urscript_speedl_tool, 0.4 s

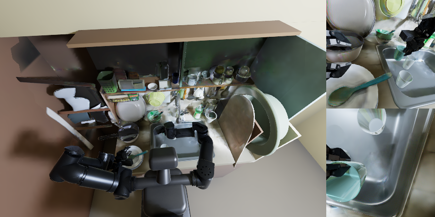R 12 1181 614, -5 98 21, -29 -21 93, 5. L -305 1051 397, 34 56 76, 10 78 -62, 35. Camera 1343, -1 78 63, 100 1 0

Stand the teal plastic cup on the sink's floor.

speedl(in_tool([0.015, -0.027, 0.048, 0.11, 0.02, -0.03]), a=5) # right
rq_move(255) # right
speedl(in_tool([0.000, 0.000, 0.000, 0.00, 0.00, 0.00]), a=5) # left
rq_move(172) # left
